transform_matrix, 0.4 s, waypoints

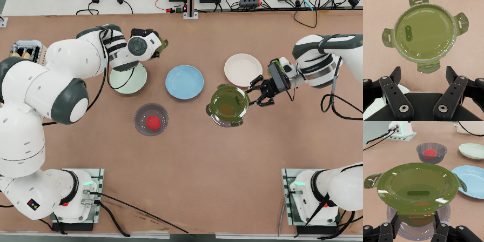R 368 -249 148, -22 80 -56, 97 26 0, 54. L 662 232 70, 50 8 -86, -8 -99 -14, 78. Camera -31 20 1041, 32 3 -95, 0 -100 -3
right matrix: -0.144 0.966 -0.216 0.368 0.543 0.259 0.799 -0.249 0.828 -0.002 -0.561 0.148; gripper: 0.054
left matrix: 0.860 -0.076 0.505 0.662 -0.135 -0.988 0.081 0.232 0.493 -0.137 -0.859 0.070; gripper: 0.078

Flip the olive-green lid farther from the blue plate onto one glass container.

right matrix: -0.144 0.965 -0.218 0.370 0.543 0.261 0.798 -0.248 0.827 -0.004 -0.562 0.144; gripper: 0.014
left matrix: 0.845 -0.076 0.529 0.676 -0.130 -0.989 0.067 0.224 0.518 -0.126 -0.846 0.064
